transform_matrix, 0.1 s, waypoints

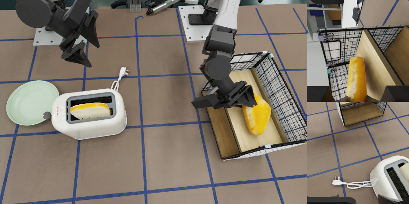R 405 -145 246, 16 68 -71, 97 -26 -3, 74. L 576 347 205, 73 57 -38, -31 -22 -93, 27. Camera 778 -5 702, -41 8 -91, 6 100 6
right matrix: 0.202 0.966 0.164 0.405 0.681 -0.259 0.685 -0.145 0.704 -0.027 -0.710 0.246; gripper: 0.074
left matrix: 0.614 -0.311 0.725 0.576 -0.789 -0.217 0.575 0.347 -0.022 -0.925 -0.378 0.205; gripper: 0.027

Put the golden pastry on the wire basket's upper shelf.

right matrix: 0.208 0.963 0.174 0.404 0.683 -0.270 0.678 -0.144 0.700 -0.022 -0.714 0.246
left matrix: 0.611 -0.318 0.725 0.576 -0.792 -0.219 0.571 0.346 -0.023 -0.922 -0.386 0.204; gripper: 0.056
